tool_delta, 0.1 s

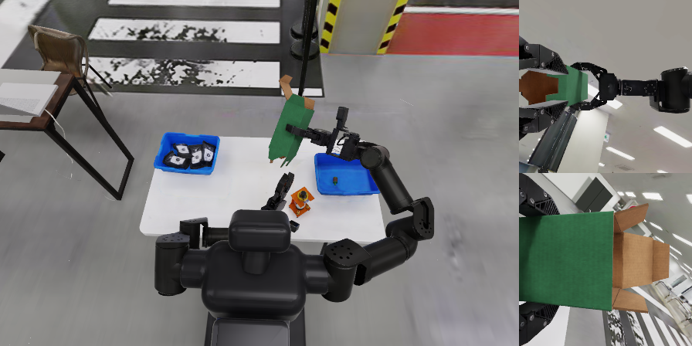R 112 860 709, -82 19 54, 50 68 53, 93. L 110 983 556, 36 -72 59, 50 68 53, 40. Camera 1323, -1 86 50, 100 1 0

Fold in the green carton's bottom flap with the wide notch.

R500500500500500500459 L498499504501499500500
